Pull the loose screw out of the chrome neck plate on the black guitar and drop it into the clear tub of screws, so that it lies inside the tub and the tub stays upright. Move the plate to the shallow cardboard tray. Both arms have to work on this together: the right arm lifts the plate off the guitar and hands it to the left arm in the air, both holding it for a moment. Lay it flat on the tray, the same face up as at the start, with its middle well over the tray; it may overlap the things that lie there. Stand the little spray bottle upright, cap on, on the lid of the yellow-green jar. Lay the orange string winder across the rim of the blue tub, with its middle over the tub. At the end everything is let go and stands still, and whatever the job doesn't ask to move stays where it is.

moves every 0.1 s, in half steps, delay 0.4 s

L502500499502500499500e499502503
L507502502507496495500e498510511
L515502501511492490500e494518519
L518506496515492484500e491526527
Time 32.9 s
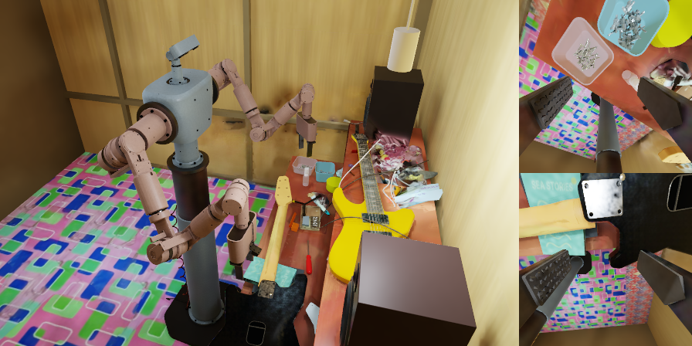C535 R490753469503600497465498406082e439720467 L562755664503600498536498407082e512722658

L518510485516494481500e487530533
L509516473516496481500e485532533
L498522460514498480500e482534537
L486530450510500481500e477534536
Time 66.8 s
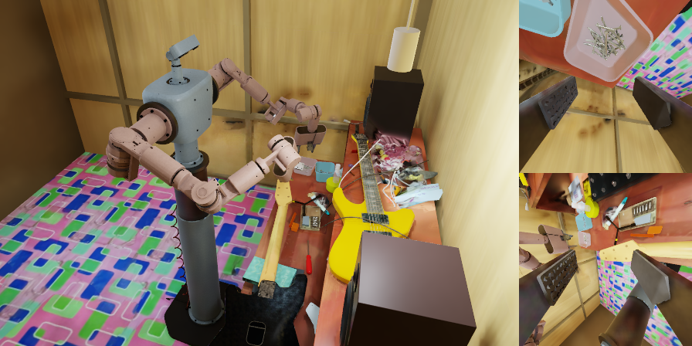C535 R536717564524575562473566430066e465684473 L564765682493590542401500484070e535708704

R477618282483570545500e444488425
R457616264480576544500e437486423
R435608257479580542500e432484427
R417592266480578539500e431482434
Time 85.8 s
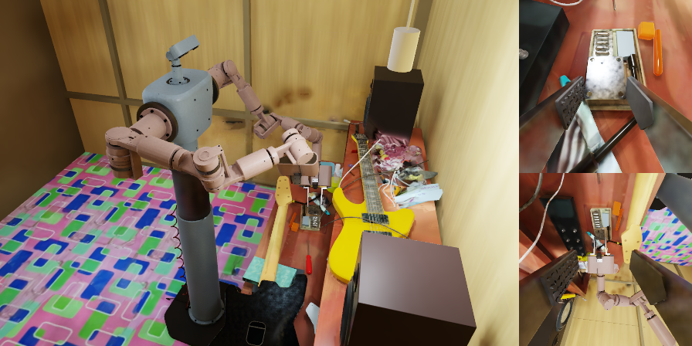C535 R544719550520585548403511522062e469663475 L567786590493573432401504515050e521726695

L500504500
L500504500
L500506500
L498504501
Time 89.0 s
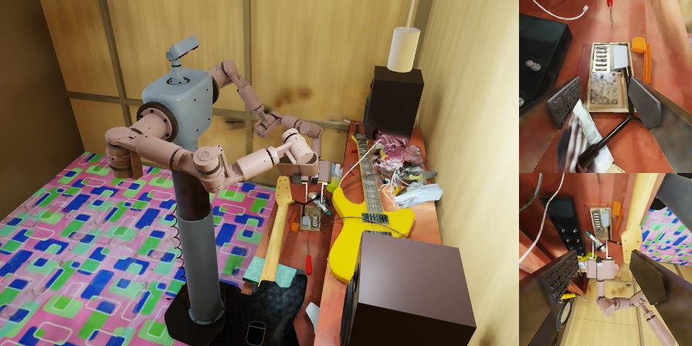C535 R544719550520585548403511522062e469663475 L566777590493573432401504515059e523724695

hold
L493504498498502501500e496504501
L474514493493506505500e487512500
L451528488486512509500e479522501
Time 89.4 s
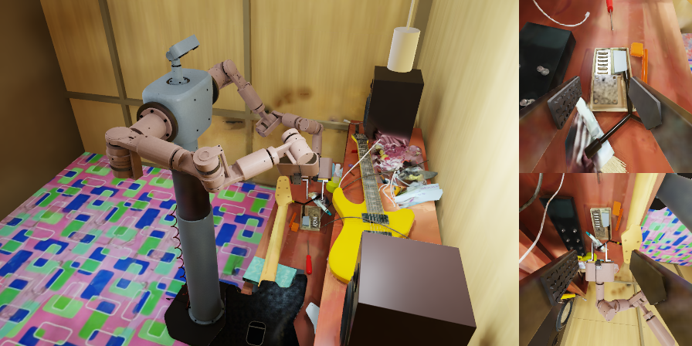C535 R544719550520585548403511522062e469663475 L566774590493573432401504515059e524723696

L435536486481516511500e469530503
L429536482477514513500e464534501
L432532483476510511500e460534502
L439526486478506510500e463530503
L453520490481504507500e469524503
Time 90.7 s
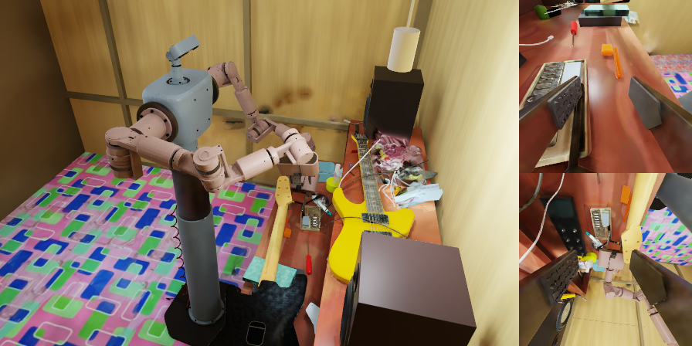C535 R544719550520585548403511522062e469663475 L544785584474550417405502531059e511734697

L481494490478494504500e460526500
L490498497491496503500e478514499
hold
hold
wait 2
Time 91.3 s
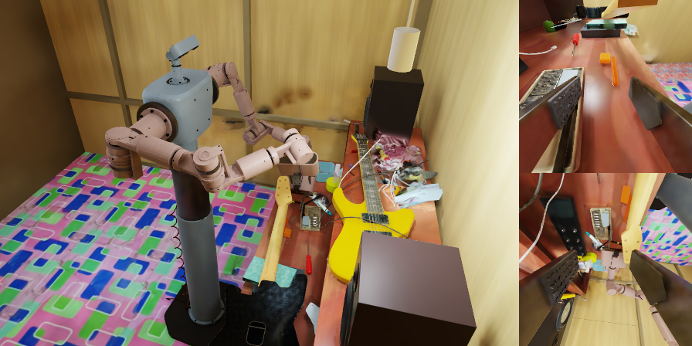C535 R544719550520585548403511522062e469663475 L542784583476541412404503528059e507737697

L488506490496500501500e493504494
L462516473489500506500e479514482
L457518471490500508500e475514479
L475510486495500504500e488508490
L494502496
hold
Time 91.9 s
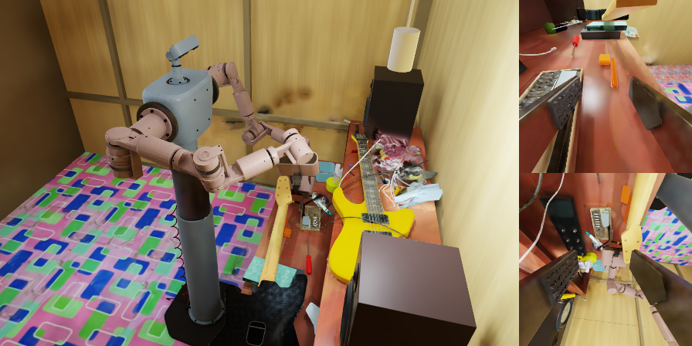C535 R544719550520585548403511522062e469663475 L538785581475537410404503528059e505738696

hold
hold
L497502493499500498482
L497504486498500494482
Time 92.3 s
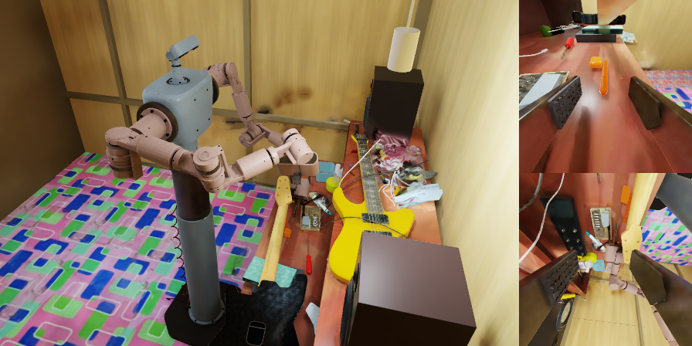C535 R544719550520585548403511522062e469663475 L535787579474534410404501528059e502740694

L497502486498502494500
L495504487499502496483
L497504486499500496483
L498502488498500494500
L497502491
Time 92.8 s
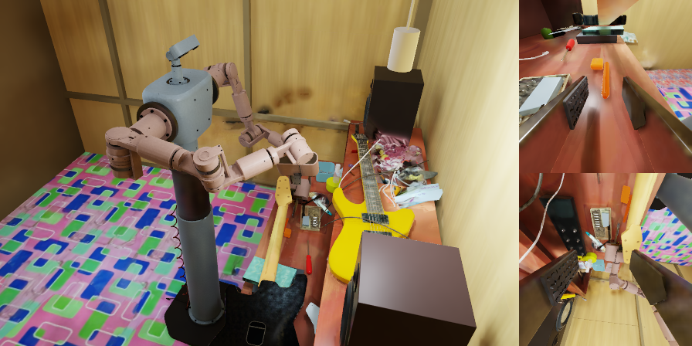C535 R544719550520585548403511522062e469663475 L535787577475534409404504528041e502740693

L497502491499500498500
L497502491499500496500
L497502493
L498500494499500498500
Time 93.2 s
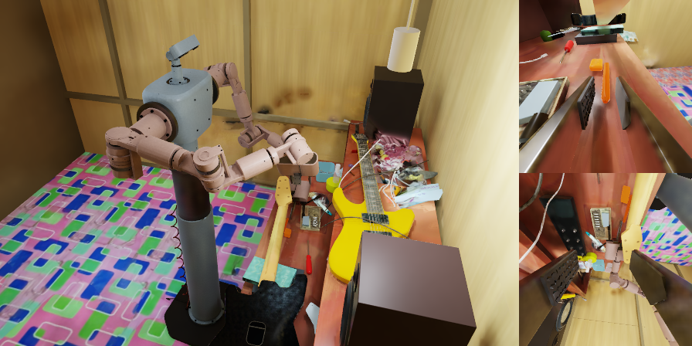C535 R544719550520585548403511522062e469663475 L535788574476534409404507528025e501740691

L498500494
L498502494499500496500
L498502494
L499502496
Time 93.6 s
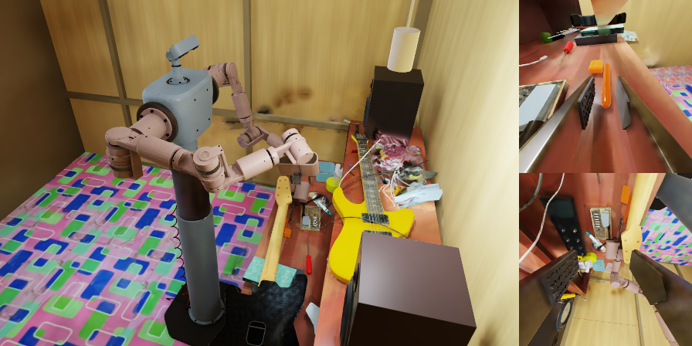C535 R544719550520585548403511522062e469663475 L534788573477534409404509528025e500741690

L499502496
L498500494499500498500
L498500494
L499500496497500499500
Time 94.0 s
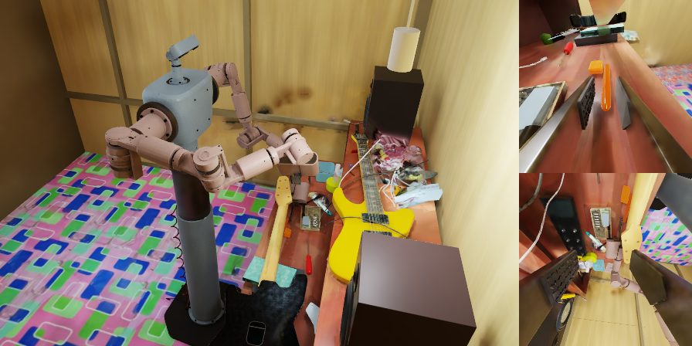C535 R544719550520585548403511522062e469663475 L534788572477533408405511528025e500741689

L499502496
L498502494499500498500
L500500494
L500500496
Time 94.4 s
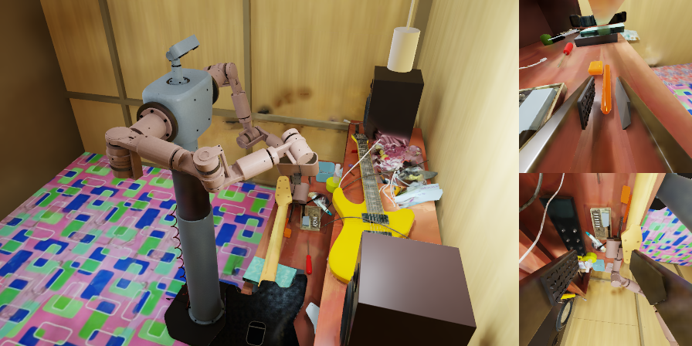C535 R544719550520585548403511522062e469663475 L533788571478533408405513528025e500741689

L499500496
hold
hold
hold
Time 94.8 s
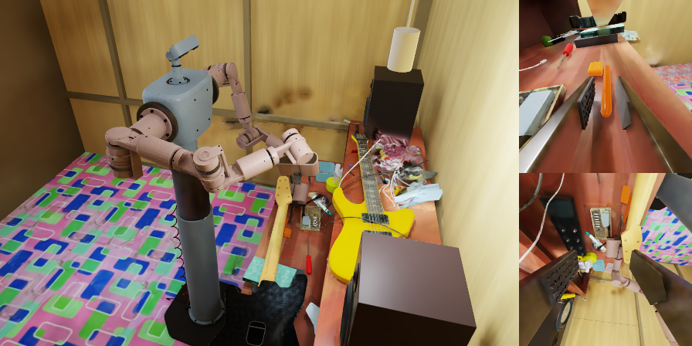C535 R544719550520585548403511522062e469663475 L533789570478533408405514528025e499741688

hold
L500502500
L500504500
hold
L502504499
L500500500
L500500500
hold
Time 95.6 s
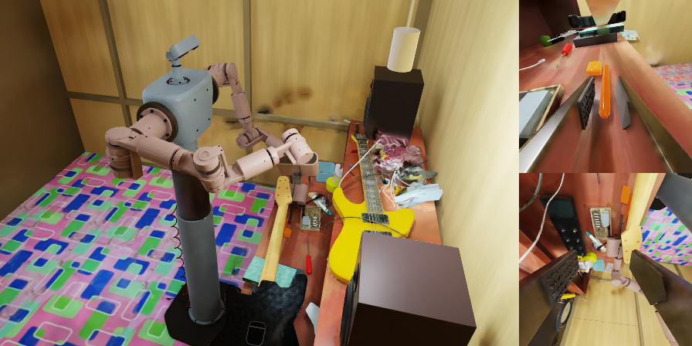C535 R544719550520585548403511522062e469663475 L533789570478533408405514528025e499741688

hold
L500500500500500500476
L500500500500500500476
L500500500500500500490
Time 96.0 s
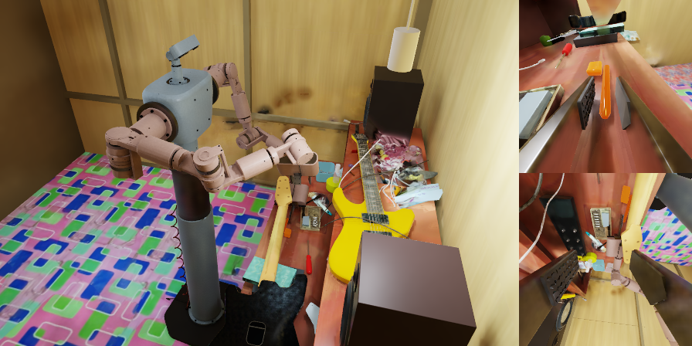C535 R544719550520585548403511522062e469663475 L533789569478532408405513528025e499741687

L500500500500500500490
L500500500500500500490
L501494504
L502486506
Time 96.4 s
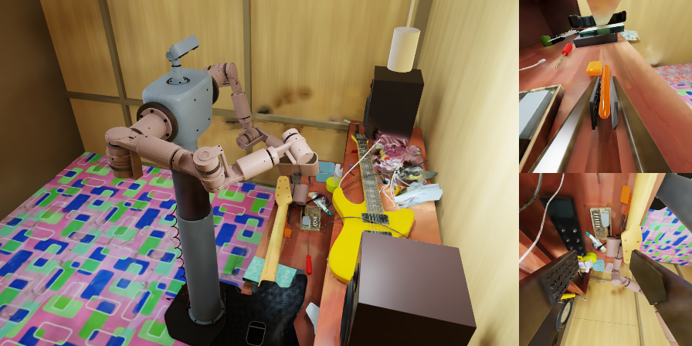C535 R544719550520585548403511522062e469663475 L533789569478532408405514528011e499741688

L501490504
hold
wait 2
L505496513500498504490e498500507
L522484547496492517490e499502526
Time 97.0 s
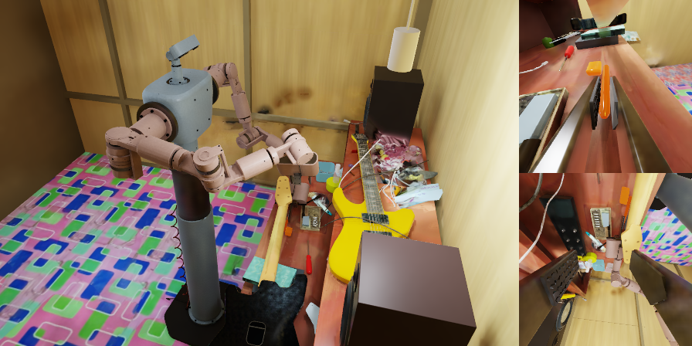C535 R544719550520585548403511522062e469663475 L534787570478532408405514527011e499741689

L545466588488486530490e497500548
L568442626482480537490e497498565
L582414653475476535490e493496579
L587392670468478529490e490492583
L580378675465480521490e493488577
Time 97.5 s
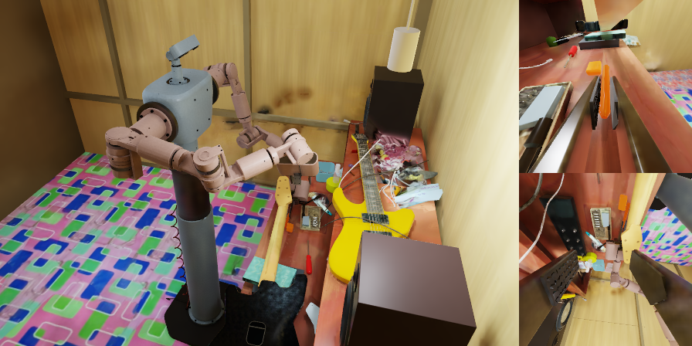C535 R544719550520585548403511522062e469663475 L536785576479528406403506524011e499741693

L566378661467482510490e489488568
L544400631474486503490e490490553
L524438583484492502490e493494533
L508476533496496500490e497498514
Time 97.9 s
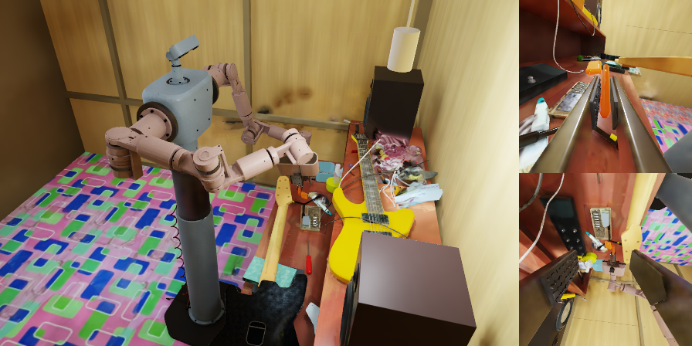C535 R544719550520585548403511522062e469663475 L553764608489503401402486510011e498741707

L502496506
hold
hold
hold
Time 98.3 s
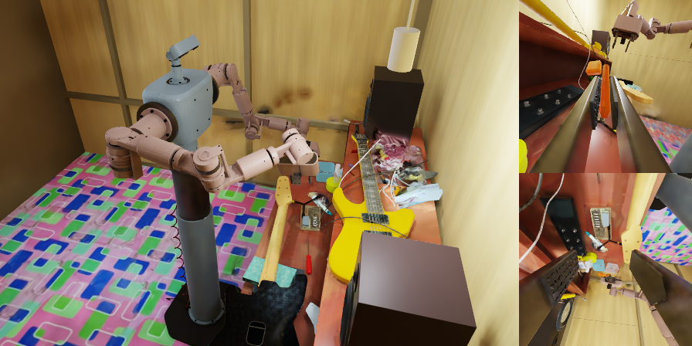C535 R544719550520585548403511522062e469663475 L561747632498487401401483504011e496739717

L507516506506496498490e493502505
L524558525524482495490e467508521
L547598557545466488490e435514537
L560610593554456480490e417512548
L565588617555452475490e413508552
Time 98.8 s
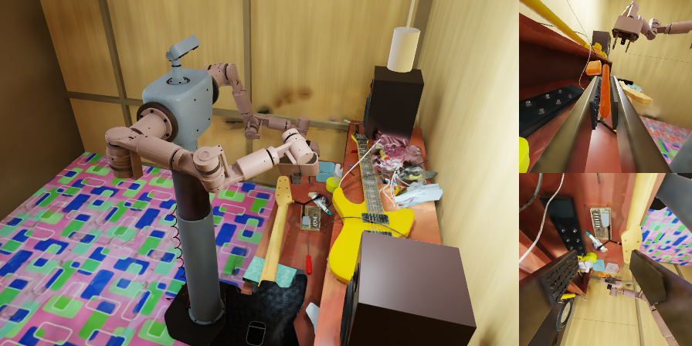C535 R544719550520585548403511522062e469663475 L561747632499488401401484503011e494739718

L556552616546460474490e423502546
L533522582530476483491e453498528
L511508534511490494491e481498511
L500502506
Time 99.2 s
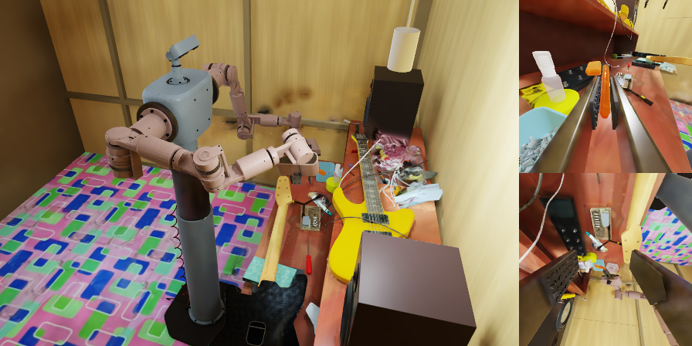C535 R544719550520585548403511522062e469663475 L575767649530522407405502469011e482741725

hold
hold
hold
L500502500
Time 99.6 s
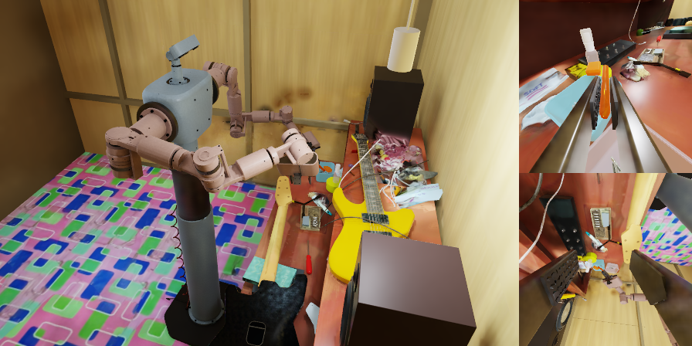C535 R544719550520585548403511522062e469663475 L579770660542530415409514460011e474741730

L500504500
L500504500
L501506502
L501506502
L500504500
L500504500
hold
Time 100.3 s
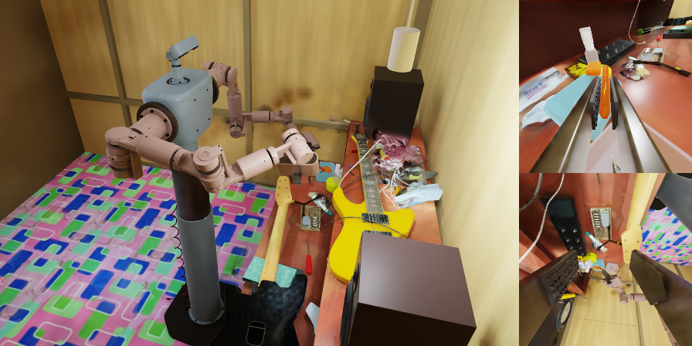C535 R544719550520585548403511522062e469663475 L579771660542530415409514460011e474741730

L501502502
L500504500
L500504500
L500502500
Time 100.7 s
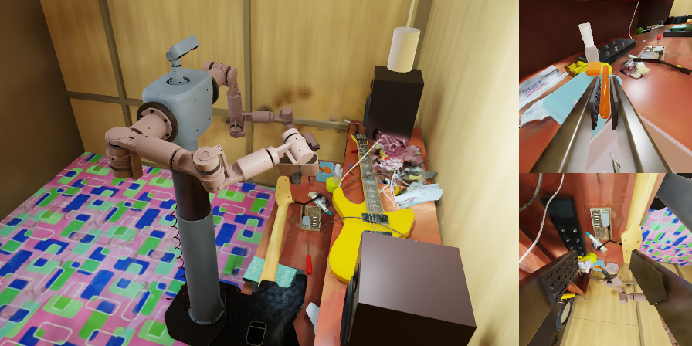C535 R544719550520585548403511522062e469663475 L579772661543530415409514460011e474741730

L500504500
hold
L502502499
L500504500
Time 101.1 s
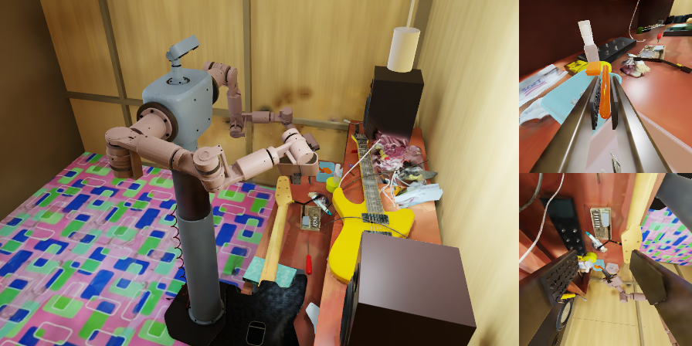C535 R544719550520585548403511522062e469663475 L579773661542530415409514460011e474741730

L500504500
L500500500
hold
hold
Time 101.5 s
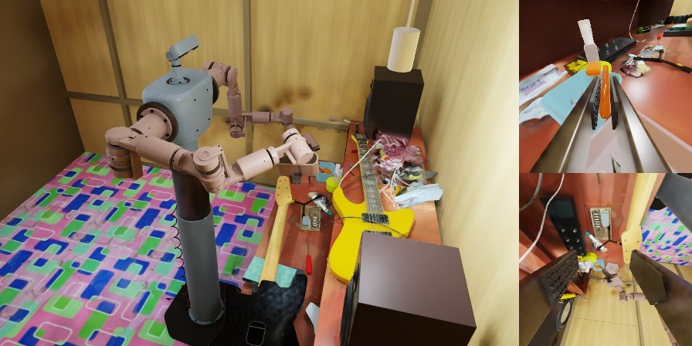C535 R544719550520585548403511522062e469663475 L579773661543530415409514460011e474741730

hold
L500502500500500500514
L500500500500500500511
L500500500500500500505
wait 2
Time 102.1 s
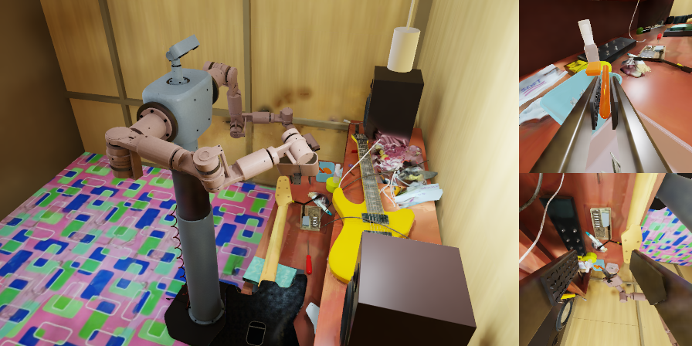C535 R544719550520585548403511522062e469663475 L579773661543530415410514460016e474741730

hold
L500488500
L500476500
L496466508
L491460516
L489456523
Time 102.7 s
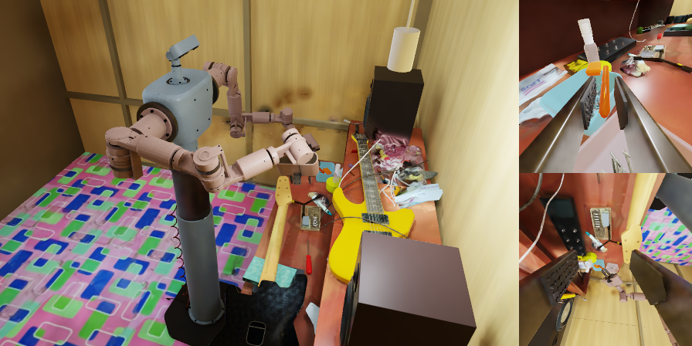C535 R544719550520585548403511522062e469663475 L579773661543530415409514460021e474741730

L488452524
L491458521
L493468515
L495484508
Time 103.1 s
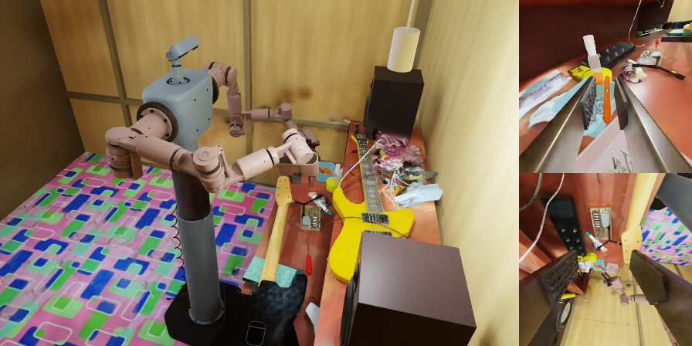C535 R544719550520585548403511522062e469663475 L578766662543530415410514460021e473740733

L499496503
hold
hold
hold
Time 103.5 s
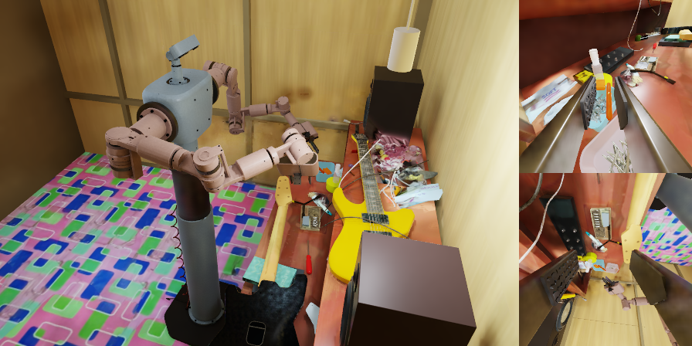C535 R544719550520585548403511522062e469663475 L576758666543530415410514460021e471738737

hold
hold
hold
hold
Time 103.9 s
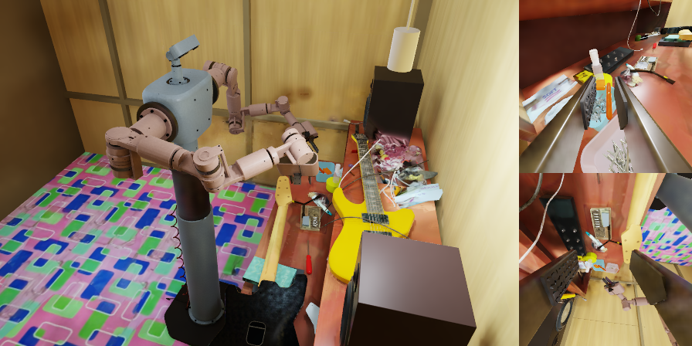C535 R544719550520585548403511522062e469663475 L576758666543530415410514460021e471738737

hold
hold
hold
hold
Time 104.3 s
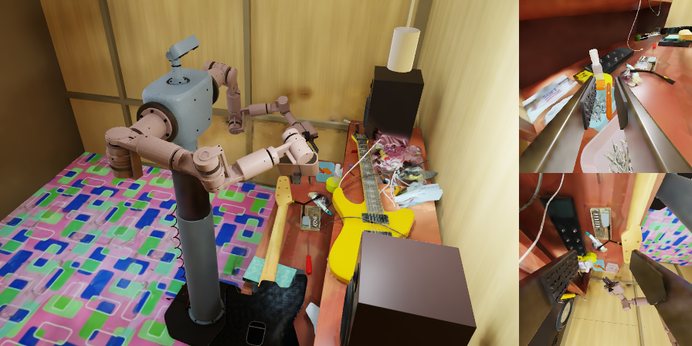C535 R544719550520585548403511522062e469663475 L576758666543530415410514460021e471738737

hold
hold
hold
hold
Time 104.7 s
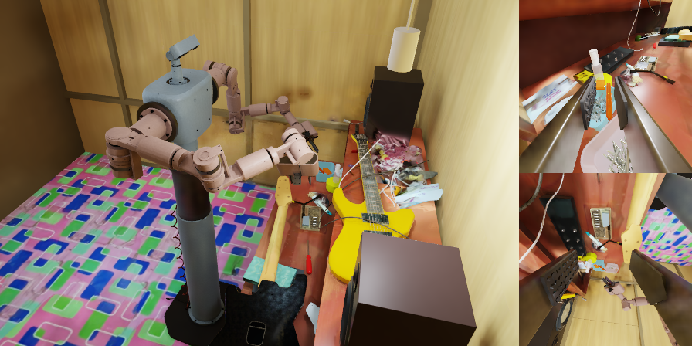C535 R544719550520585548403511522062e469663475 L576758666543530415410514460021e471738737

done
